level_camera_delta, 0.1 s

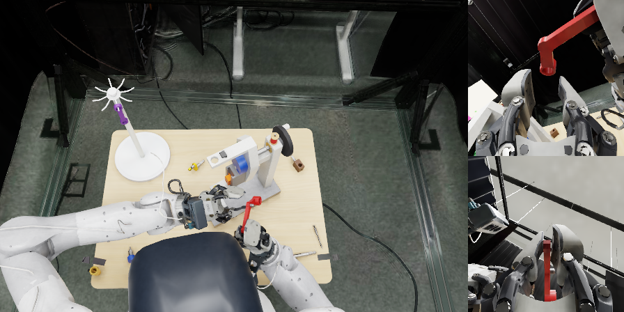R 38 820 219, -40 -91 7, 89 -40 -20, 8. L 46 864 303, 95 -32 3, 21 55 -81, 31. Camera 1255, 2 90 44, 100 -2 0

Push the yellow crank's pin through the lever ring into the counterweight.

R500500500500500500492 L494504499500500500499
